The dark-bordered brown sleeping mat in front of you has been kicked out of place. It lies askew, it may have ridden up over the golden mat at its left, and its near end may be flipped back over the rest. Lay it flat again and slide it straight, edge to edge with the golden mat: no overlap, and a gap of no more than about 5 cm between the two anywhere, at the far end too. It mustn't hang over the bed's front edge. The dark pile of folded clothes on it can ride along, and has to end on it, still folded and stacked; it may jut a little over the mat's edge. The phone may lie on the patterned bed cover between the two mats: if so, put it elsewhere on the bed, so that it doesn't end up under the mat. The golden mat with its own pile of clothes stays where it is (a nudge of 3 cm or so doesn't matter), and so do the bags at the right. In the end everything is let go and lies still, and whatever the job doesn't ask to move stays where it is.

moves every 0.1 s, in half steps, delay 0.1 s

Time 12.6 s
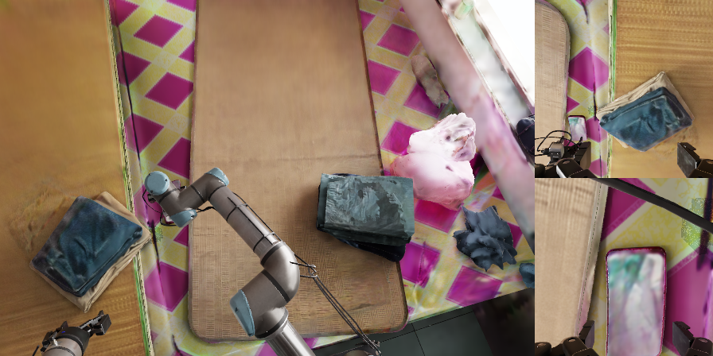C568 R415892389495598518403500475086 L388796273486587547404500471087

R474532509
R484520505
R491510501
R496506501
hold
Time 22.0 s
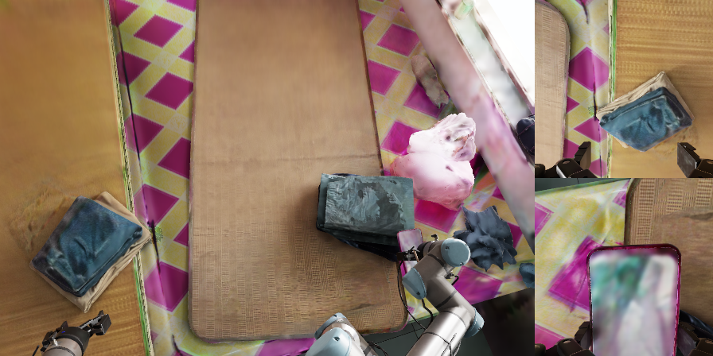C568 R639862327498598518401499490086 L388796273486587547404500471087

R679612454
R647650463
R602672475
R562682483
R534668492
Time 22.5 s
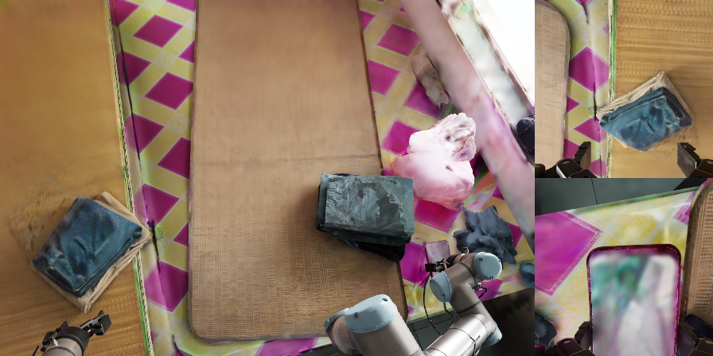C568 R662881322498598518400500491086 L388796273486587547404500471087

R516652496
R507624498
R502602499
R500576500
R500558500
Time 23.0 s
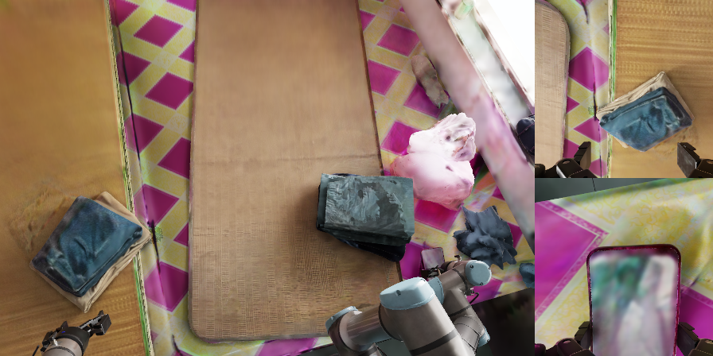C568 R664901321498598518400500491086 L388796273486587547404500471087

R500540500
R500526500
R500516500
R500508500
hold
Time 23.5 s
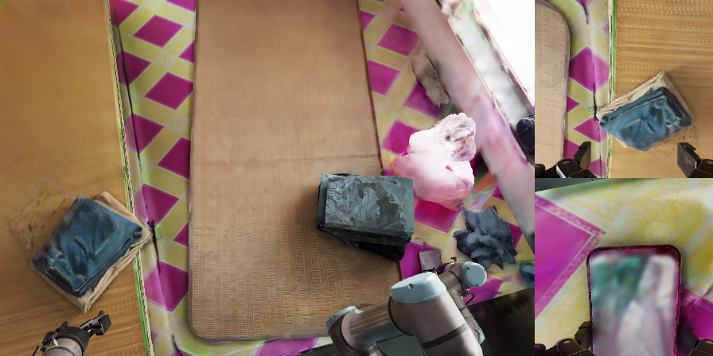C568 R664906321498598518400500491086 L388796273486587547404500471087

hold
hold
hold
R500500500502502499514
R500500500
hold
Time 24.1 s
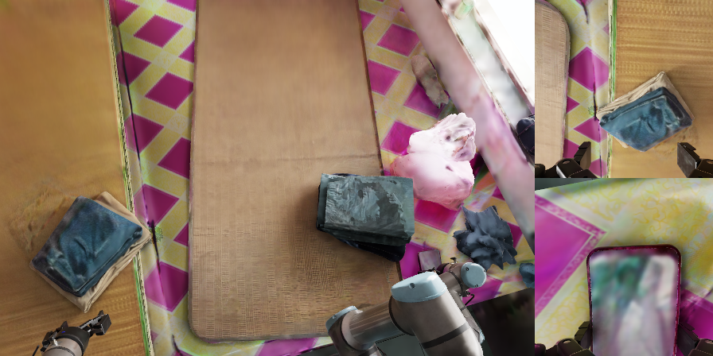C568 R664907321498598519400500491086 L388796273486587547404500471087

hold
hold
hold
hold
hold
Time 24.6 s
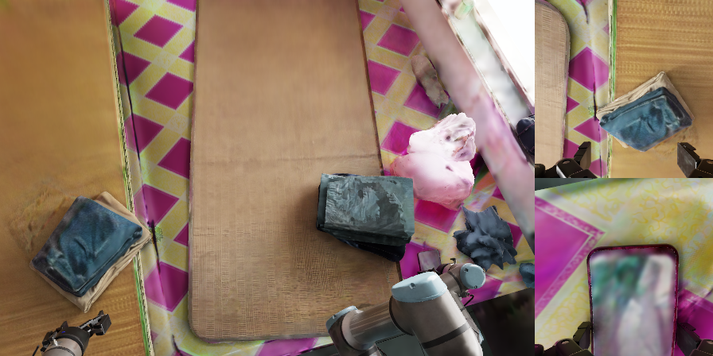C568 R664907321499598519400500492087 L388796273486587547404500471087

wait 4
R500492500 L508514509498500499460
R500484500 L516528517496502499460
R498468499 L532560539492504500460
R498454499 L548586556488506498490
R491436495 L566622579482508497467
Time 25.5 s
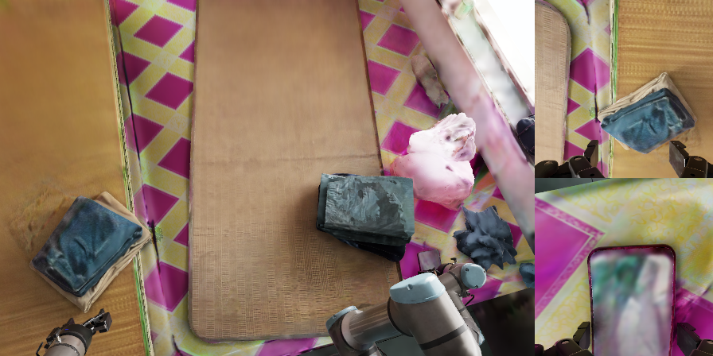C568 R664904321499598519400500492087 L390800276487588545404500472060

R483424493 L582648596478510495481
R469422484498500499460 L592668610476512497494
R457422476496500501460 L598680616474514496494
R443434468492502500460 L602686619474514496500
R431448460489502501490 L604690619474514496500
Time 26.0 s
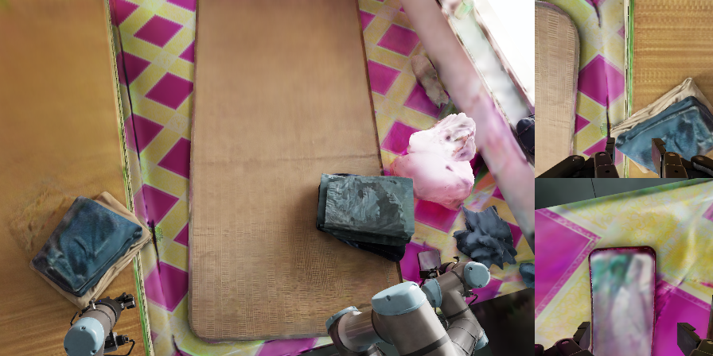C568 R661894320499598519400500492080 L401820290490593536403499477041

R422464455487504500469 L606692620472514496500
R417478452487504500484 L606692620472514496500
R413492450486504498494 L606694620470514495500
R411502450486504498494 L604694619470514495500
R413516450486504498500 L600698616468516494500
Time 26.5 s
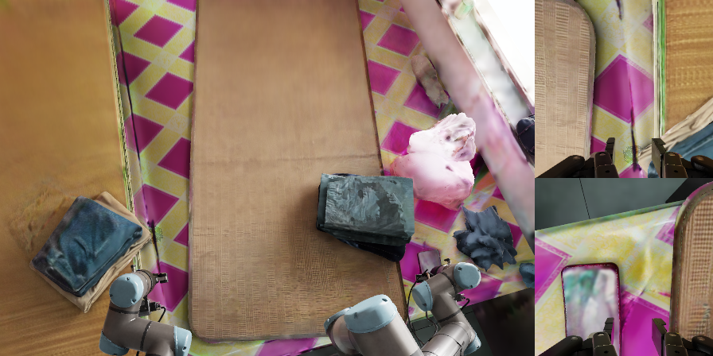C568 R649889312499599512400500493041 L418851310495598521401498485041

R415528451485504500500 L598702611468516494500
R425540456485504500500 L587698600472514496500
R434550461487504500500 L578694588476512495500
R451552470490504499500 L562676571482510497500
R461554478492502500500 L550660557484508497500
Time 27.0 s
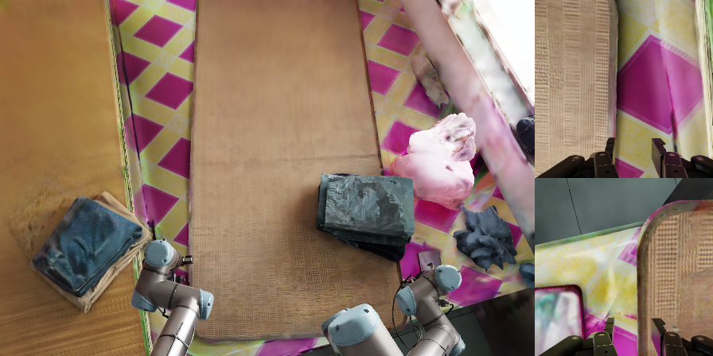C568 R637893306500600505400500495041 L431880325498600507400499492041

R472548483492502500500 L537634543488508498500
R479544487494502500500 L528612532490506499500
R486534492 L519584520492504498500
R489526495 L514562515494504498500
R493520496 L510542509
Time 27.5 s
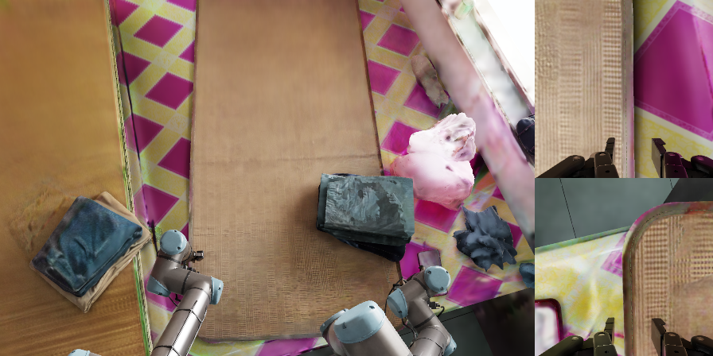C568 R634900304500600501400500496041 L436898330499600501400499496041

R494514498 L506528506
R496510499 L503518503
R498506499 L501510502
R498504499 L502506501
hold
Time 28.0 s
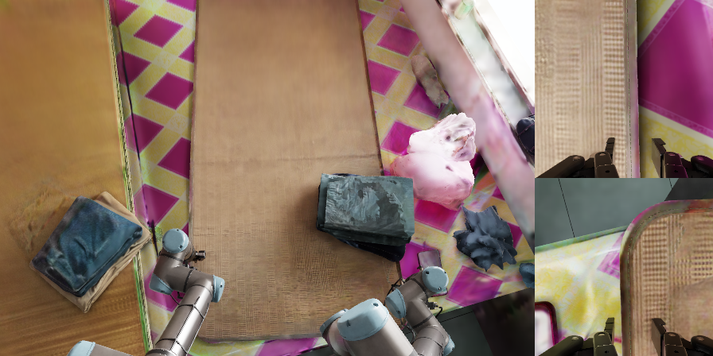C568 R634901304500600501400500497041 L437901331500600500400500497041

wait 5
R500502500 L500502500
R502504501 L502502501
R502504501 L502504501
R502506501 L504504501
R502506499 L504504501
R502506499498500499500 L504504501
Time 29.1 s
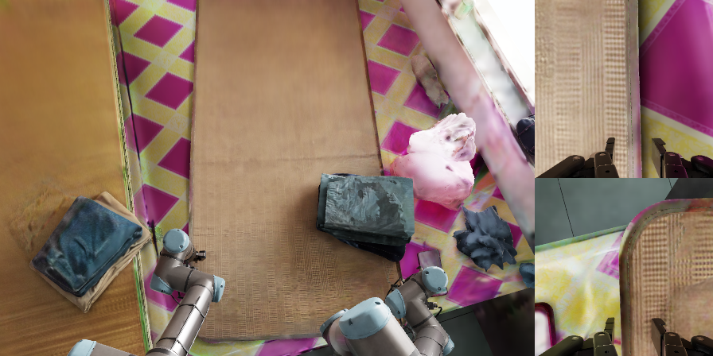C568 R633902304500600501400500497041 L437902331500600500400500497041

R502506499 L504504499
R502506499 L504506499
R502506501 L506506500498500499500
R504506501 L504506499
R504508501 L504506499
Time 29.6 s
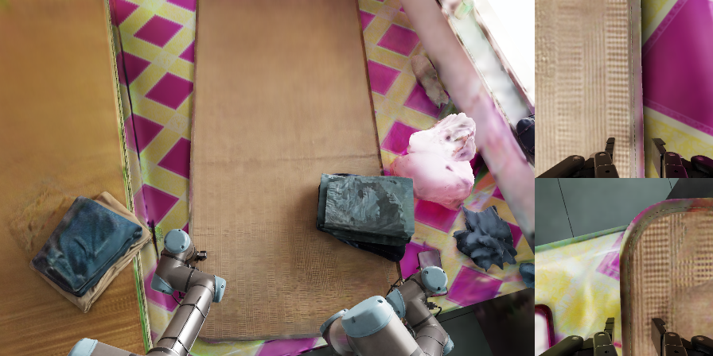C568 R634903303500600500400500497041 L438903331500600500400500497041

R504508501 L506504502
R504508501498498499500 L506504502
R502506501 L506504502
R502506501 L504506501
R502506501 L502506501
